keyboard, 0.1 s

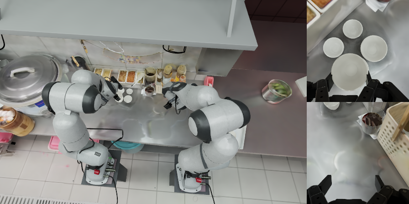R 126 1109 586, -37 90 22, 52 0 85, 88. L -275 1158 661, 22 96 18, 63 0 -78, 65. Camera 1221, 1 88 47, 100 -2 0

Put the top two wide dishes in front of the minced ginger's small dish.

R> x1 L> a15 w1 x40
